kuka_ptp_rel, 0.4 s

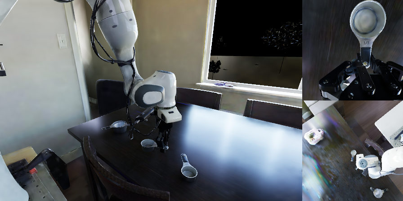R joints 2 38 -10 -125 21 162 48, 523 -102 53, 0 0 -100, 96 27 0, 23. Camera 69 -423 478, 71 62 -33, 65 -76 -1

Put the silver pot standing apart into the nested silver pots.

PTP_REL {A1 5.21, A2 -8.49, A3 -3.33, A4 -3.44, A5 -5.00, A6 -4.28, A7 2.42}
GRIP(0.2)
